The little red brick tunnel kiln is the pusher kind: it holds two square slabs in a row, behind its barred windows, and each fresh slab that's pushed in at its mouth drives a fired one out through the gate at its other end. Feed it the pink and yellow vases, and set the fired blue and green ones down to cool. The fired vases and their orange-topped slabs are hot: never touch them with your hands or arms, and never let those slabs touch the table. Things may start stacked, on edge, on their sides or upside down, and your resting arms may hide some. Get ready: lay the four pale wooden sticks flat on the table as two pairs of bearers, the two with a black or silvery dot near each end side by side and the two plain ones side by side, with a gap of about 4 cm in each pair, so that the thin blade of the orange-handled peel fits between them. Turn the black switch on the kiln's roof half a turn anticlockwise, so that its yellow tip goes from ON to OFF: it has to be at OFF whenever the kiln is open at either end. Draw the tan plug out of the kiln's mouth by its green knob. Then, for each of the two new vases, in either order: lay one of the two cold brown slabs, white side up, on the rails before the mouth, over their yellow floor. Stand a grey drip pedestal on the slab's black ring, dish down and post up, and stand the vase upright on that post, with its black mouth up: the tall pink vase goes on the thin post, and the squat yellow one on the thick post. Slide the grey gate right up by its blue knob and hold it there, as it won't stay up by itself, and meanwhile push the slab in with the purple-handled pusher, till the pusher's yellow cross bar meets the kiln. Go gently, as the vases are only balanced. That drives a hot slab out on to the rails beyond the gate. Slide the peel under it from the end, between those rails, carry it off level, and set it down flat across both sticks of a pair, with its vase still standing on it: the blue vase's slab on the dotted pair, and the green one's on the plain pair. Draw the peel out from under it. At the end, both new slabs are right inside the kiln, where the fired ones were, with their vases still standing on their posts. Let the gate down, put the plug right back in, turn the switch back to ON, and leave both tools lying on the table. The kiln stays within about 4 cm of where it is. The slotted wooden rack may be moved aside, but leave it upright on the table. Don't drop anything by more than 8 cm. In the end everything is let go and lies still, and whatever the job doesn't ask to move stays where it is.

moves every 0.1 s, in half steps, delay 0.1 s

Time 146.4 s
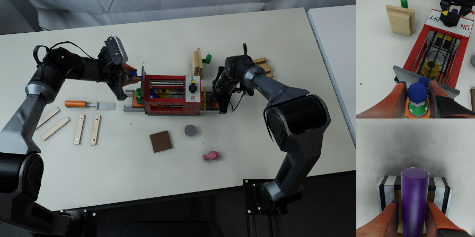C570 R539708342489599501498501400022 L475669343566571526536501407019

L501524504
L501524504
L499526504
L499528504
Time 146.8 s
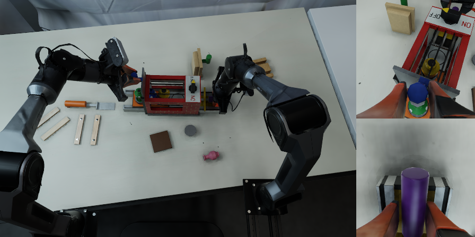C570 R539708342489599501498501400022 L475671343566571526536501407019

L501528504
L501528504
L501528504
L499528504
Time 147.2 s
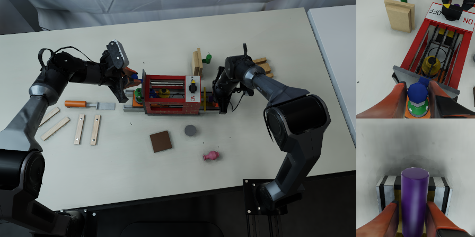C570 R539708342489599501498501400022 L475673343566571526536501407019

L499528504
L499528504
L499528504
L501528504
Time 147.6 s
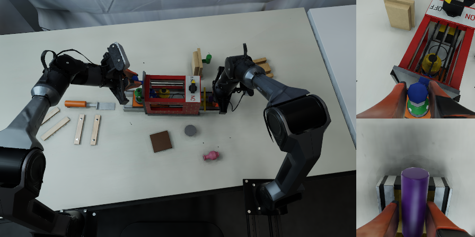C570 R539708342489599501498501400022 L475676343566571526536501407019

L501528504
L499526504
L499526504
L499528504
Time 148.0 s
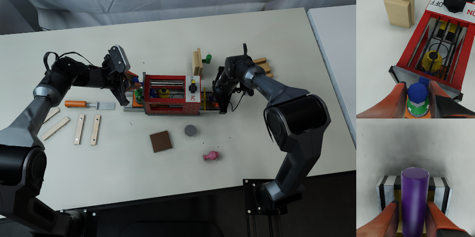C570 R539708342489599501498501400022 L475679343566571526536501407019

L501526504
L499526504
L499528504
L499526504
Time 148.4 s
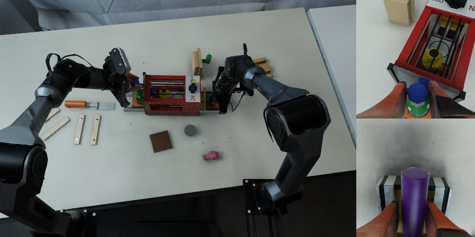C570 R539708342489599501498501400022 L475681343566571526536501407019

L501520504
L501516504
L499512504
L499512504
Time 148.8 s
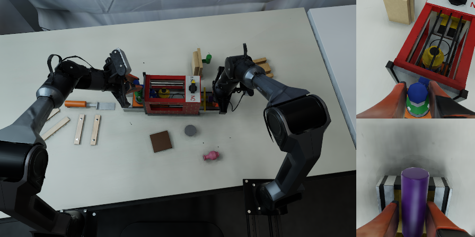C570 R539708342489599501498501400022 L475682343566571526536501407019

L499512504
L499510504
L499506504
L500500500
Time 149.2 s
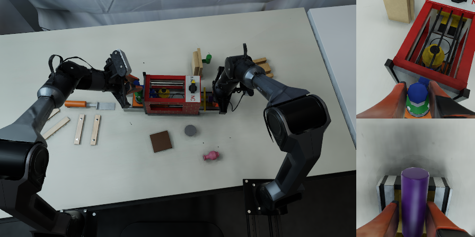C570 R539708342489599501498501400022 L475684343566571526536501407019

L500500500
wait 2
L500498500
L500496500
R498500500
R496500499
R494500499
R492500501
R490500501
R490500501
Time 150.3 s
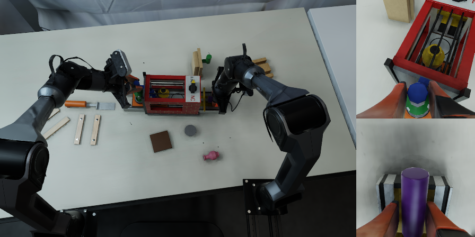C570 R539708342489599501498501400022 L475684343566571526536501407019

R490500501
R490498501
R492498501
R494500501
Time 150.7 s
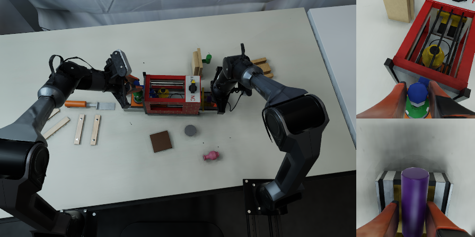C570 R538708341489599501498500400022 L475684343566571526536501407019

R496500501
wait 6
R498500500
R496500501
R492500501
R490500501
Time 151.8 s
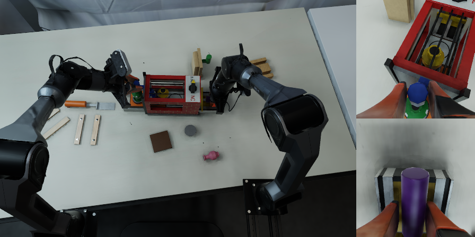C570 R537708342489599501498500400022 L475684343566571526536501407019

R490500501
R492498501
R492498501
R492500499
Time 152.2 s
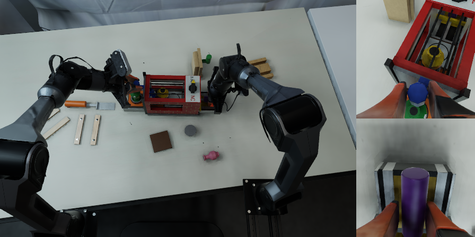C570 R535708342489599501498501400022 L475684343566571526536501407019

R494500499
R494500499
R494500499
R494500499
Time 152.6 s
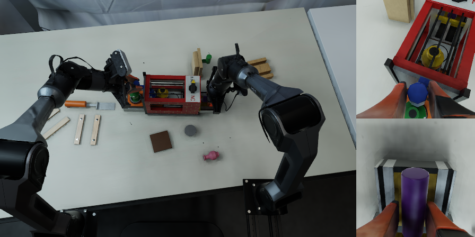C570 R534708342489599501498501400022 L475684343566571526536501407019

R496500499
R494500499
R494500499
R496500499
R496500499
R496500499
R496500499
R496500499
hold
hold
R500500500
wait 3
R524500499 L500500500500500500530
R546500500 L500500500500500500530
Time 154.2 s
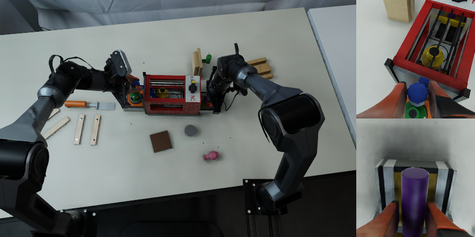C570 R534708342490599501498501400022 L475684343565571526536501407024

R575500500500500502490 L500500500500502500520
R597500498
R611498499 L485486492
R611496499 L470472484
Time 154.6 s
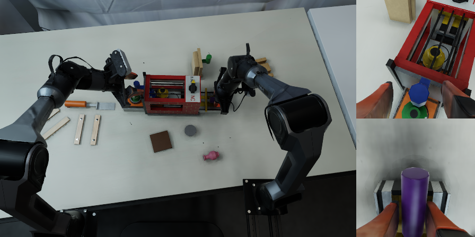C570 R542709341488599499497499400022 L475683343565571527536502407048

R591496499 L470468484
R589494496 L452484485495504509500
R596494493 L437504487491508519500
R590494492 L439510489491510521500
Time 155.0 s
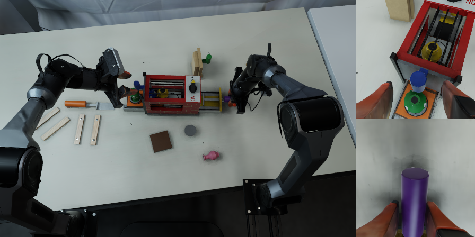C570 R555709342487599500497499400022 L469679341564573525534503406048

R592502491 L430522492492512525500
R594506491 L424532493492514531500
R580506489 L438534495490512525500
R570518490 L434540495490512529500
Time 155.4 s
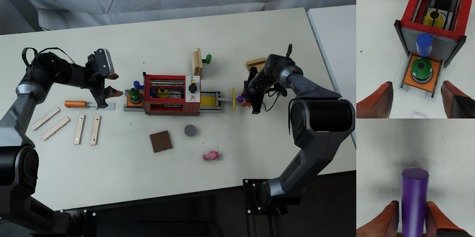C570 R567709342487599500497500400022 L458681340554582520526506404048

R564532491500496500490 L428542494490514531500
R554532489 L440536496490510527500
R540532487 L434538495490512529500
R526530486 L426542496490514531500
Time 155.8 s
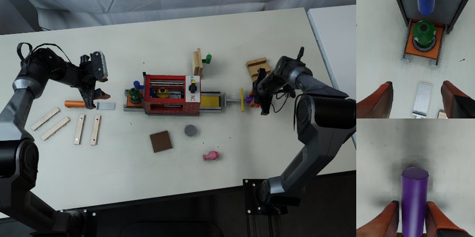C570 R574712342485599502497501400022 L448686340541590514518507402048

R520526487 L436536495490512527500
R520518487 L430538494490512529500
R520510487 L424540493489514533500
R520506487 L436534495490512527500
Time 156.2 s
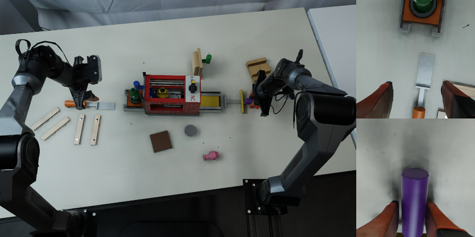C570 R574715342485599502497501400022 L438691340527596509510506401048

R520506487 L436534495490512527500
R520506487 L438534495490512525500
R518504488 L440532496490512525500
R511502491 L452528495493510519500
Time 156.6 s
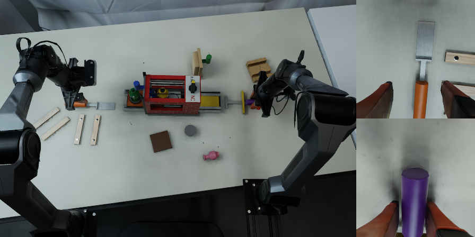C570 R575715341485599501497501400022 L428695340513599504503504400048

R507502495 L464528495494508513500
R505502497 L472530496494506511500
R505502497 L474532496495504509500
R505502497 L476532497495504507500
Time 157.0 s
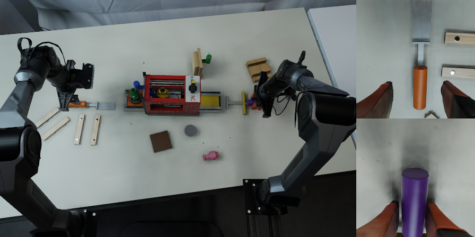C570 R576715341485599501498501400022 L423697339505600502498502400048

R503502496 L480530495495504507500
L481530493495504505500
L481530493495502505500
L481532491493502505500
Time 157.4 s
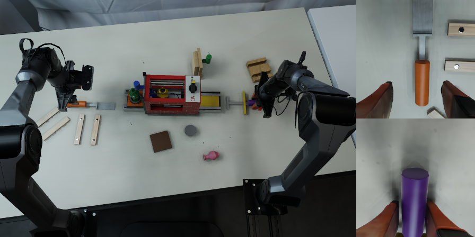C570 R576715341486599501498501400022 L421699340502600502497502400048

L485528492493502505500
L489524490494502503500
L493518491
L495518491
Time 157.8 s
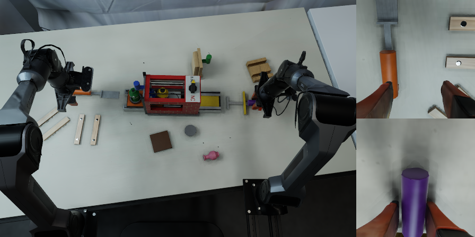C570 R576715341486599501498501400022 L419701340500600502496502400048

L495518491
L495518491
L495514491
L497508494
